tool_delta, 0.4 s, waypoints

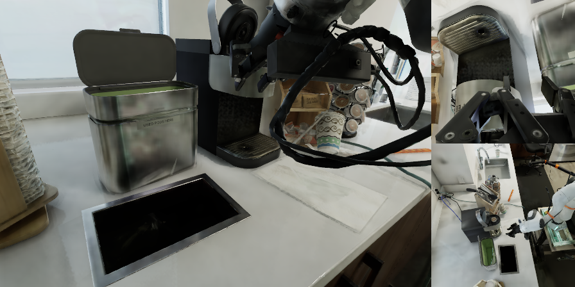R 71 72 441, -23 70 68, -97 -7 -25, 46. Camera 319, 2 41 91, 100 -5 0

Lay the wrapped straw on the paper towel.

R514407507515517534499
